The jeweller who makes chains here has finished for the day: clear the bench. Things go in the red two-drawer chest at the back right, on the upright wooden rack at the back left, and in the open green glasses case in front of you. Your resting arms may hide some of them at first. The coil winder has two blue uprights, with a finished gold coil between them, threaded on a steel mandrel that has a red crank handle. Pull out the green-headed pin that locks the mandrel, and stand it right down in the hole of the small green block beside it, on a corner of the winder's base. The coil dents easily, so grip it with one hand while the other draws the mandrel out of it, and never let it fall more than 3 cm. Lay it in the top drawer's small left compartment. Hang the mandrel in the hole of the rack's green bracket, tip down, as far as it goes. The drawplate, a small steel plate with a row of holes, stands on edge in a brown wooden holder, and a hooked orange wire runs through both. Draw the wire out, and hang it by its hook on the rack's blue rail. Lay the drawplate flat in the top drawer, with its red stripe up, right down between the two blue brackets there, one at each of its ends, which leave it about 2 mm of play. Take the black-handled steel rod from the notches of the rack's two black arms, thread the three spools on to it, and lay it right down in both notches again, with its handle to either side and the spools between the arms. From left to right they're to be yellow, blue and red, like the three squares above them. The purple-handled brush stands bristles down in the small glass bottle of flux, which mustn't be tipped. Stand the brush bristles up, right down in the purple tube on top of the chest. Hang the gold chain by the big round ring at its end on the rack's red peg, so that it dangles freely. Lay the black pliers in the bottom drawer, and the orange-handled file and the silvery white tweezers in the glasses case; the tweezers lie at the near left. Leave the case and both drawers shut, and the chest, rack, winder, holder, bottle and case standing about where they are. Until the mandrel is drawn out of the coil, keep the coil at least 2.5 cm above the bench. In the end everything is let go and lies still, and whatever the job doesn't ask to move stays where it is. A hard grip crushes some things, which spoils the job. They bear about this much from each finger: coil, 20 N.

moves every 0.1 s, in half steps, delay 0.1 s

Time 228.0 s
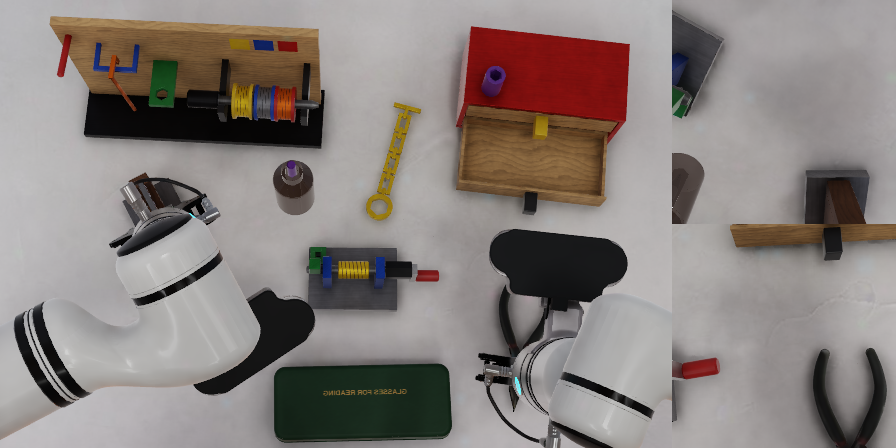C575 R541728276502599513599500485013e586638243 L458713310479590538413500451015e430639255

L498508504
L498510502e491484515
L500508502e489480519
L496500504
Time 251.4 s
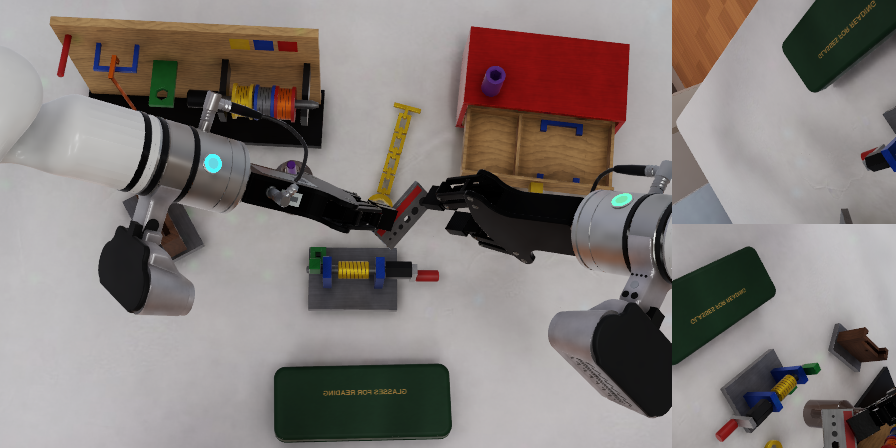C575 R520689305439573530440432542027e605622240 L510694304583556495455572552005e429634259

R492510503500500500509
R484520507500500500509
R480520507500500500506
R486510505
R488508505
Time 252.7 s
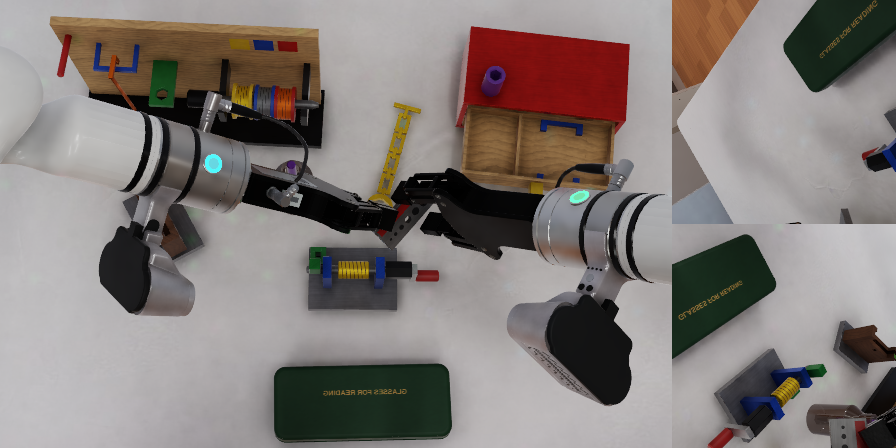C575 R515695307439573530440432543036e601625242 L510694304583556495455572552005e429634259

hold
hold
R498500500500500500464
R500500500500500500464
R500500500498500500476
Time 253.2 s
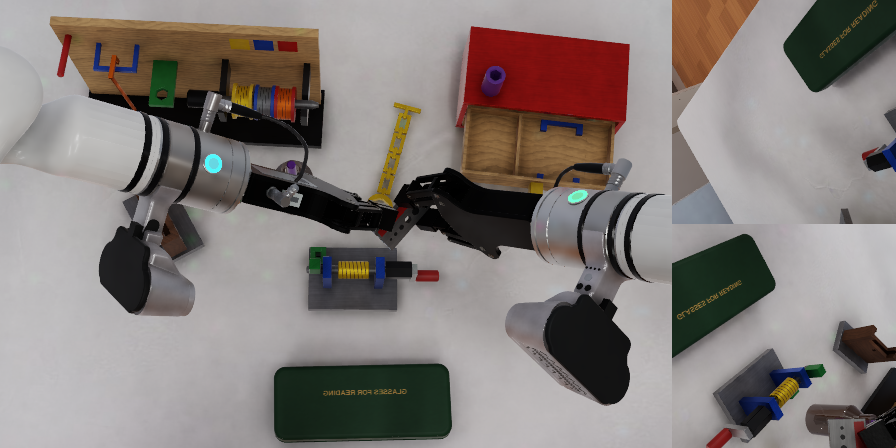C575 R514695307439573530440432542025e600625242 L510694304583556495455572552005e429634259

R500500500498500500476
R500500500500500500476
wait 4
L500500502500500500514
L500500502500500500511
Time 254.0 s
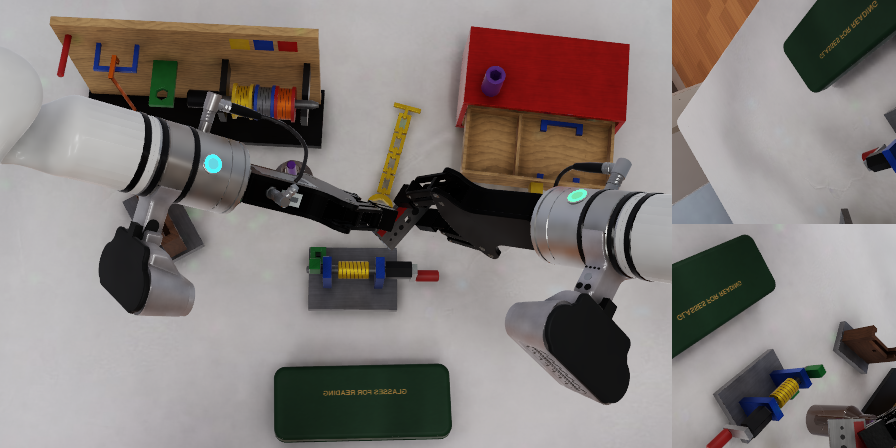C575 R514695307439573530440432543025e600625243 L510694304583556495455572552011e429634259

L500500500500500500508
hold
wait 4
R500500500473532514490 L480490501
R500500500446564528490 L462476503
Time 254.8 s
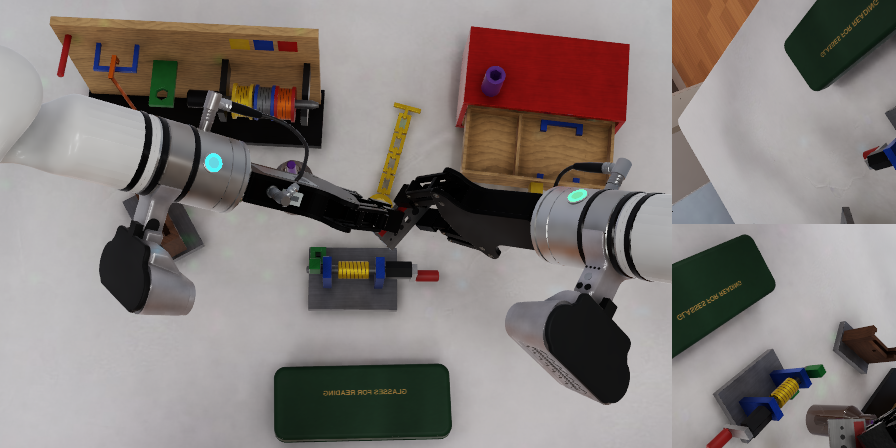C575 R515695307439573530448434554025e600626242 L509693304583556494455572552015e427634259

R500500500438574531490 L452468507
R500502498438574529490 L452468507
R500500500438572529490 L459490513516500505500
R498500498438572531490 L467508520533504508500
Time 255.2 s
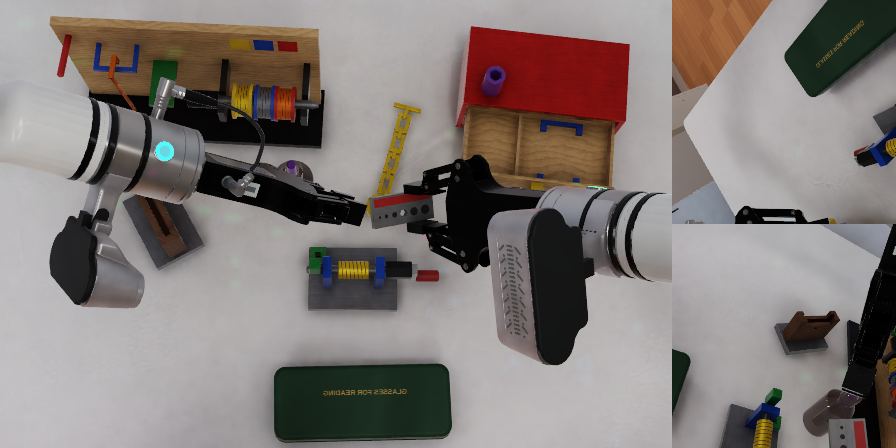C575 R515695307439573530504465594025e599628241 L501688305582557496455570556015e422633257

R500502500438574531490 L472520522537504511500
R500502498438572531490 L474520524535504512500
R498500498438572531490 L474520522535504512500
R500502498438574529490 L472520522535504514500
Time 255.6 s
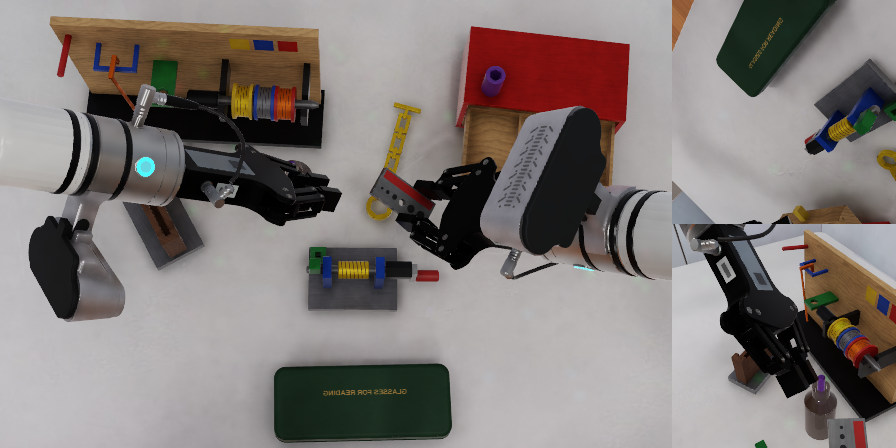C575 R515695307438573530558517579025e598630240 L496692310578562509453549573015e417636252

R500502498438572529490 L472520522535506514500
R498500500440572530490 L472520522535506514500
R498502500438574531490 L473518520533504516500
R498502498438572529490 L475518520533504516500
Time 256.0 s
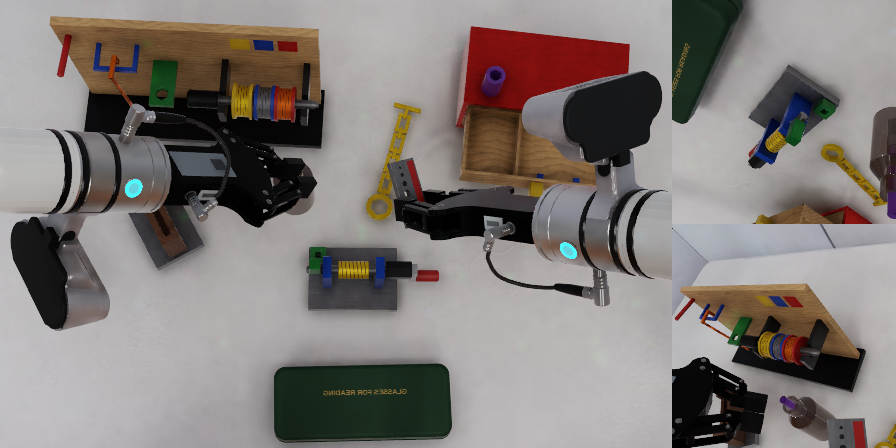C575 R515695307438573530578562510025e596632240 L490696315571566524453520586015e414638245

R525510510464542505490 L477516520531506514500
R554520522490512479490 L479516518527506512500
R554516526500502476490 L485512513521504511500
R554516526500502474490 L494506506510500505500
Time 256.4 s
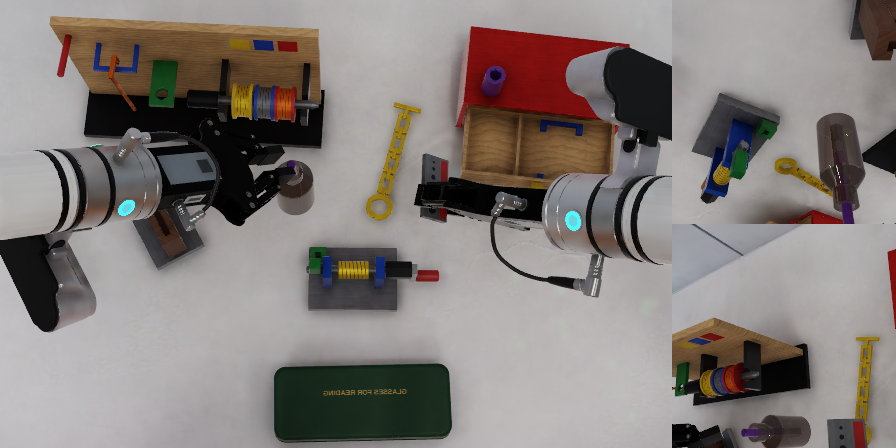C575 R522698311448580530583556494025e595631242 L487698318567567532455502589015e413640241

R562522528498504470490
R556516528498502474490
R556516528498502476490
R562518530498504472490
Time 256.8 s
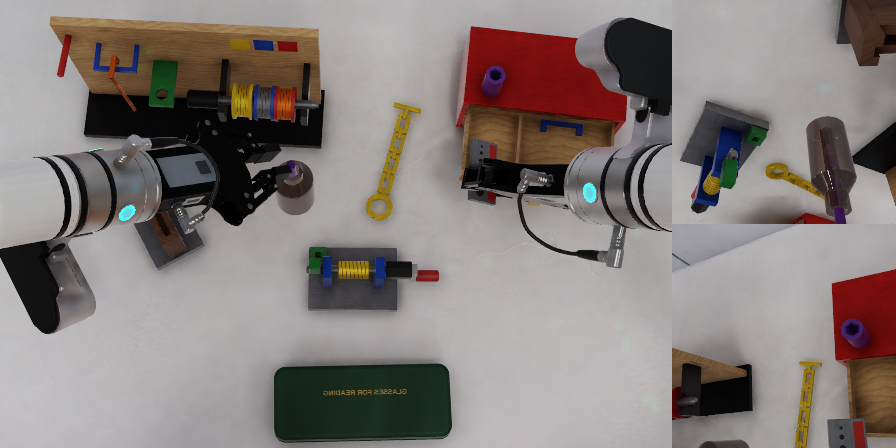C575 R535703316466590529592537491025e593626249 L487699318566567534455500589015e413641240

R554516526498504476490
R552514526500502476490
R558516528500502474490
R552514526498502476490
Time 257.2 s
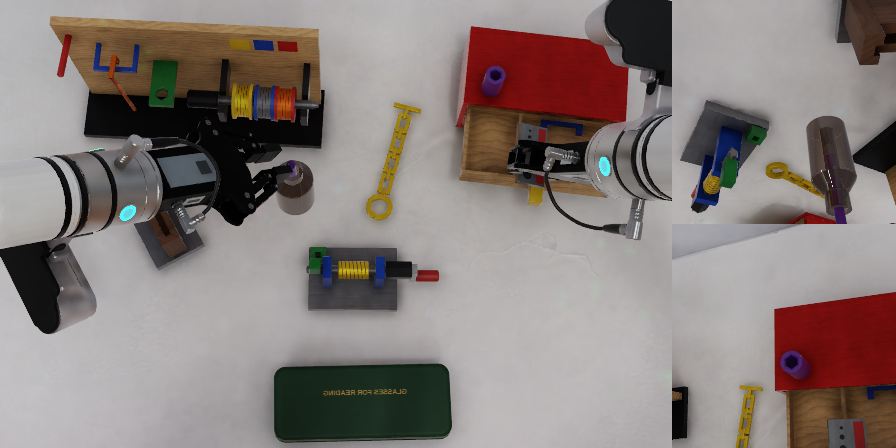C575 R547706322484594528597521488025e590623253 L487699318567567534455500589015e413641240

R529522516499500484490
R513530509499500492490
R504530504e482518499
R504522506500500496490
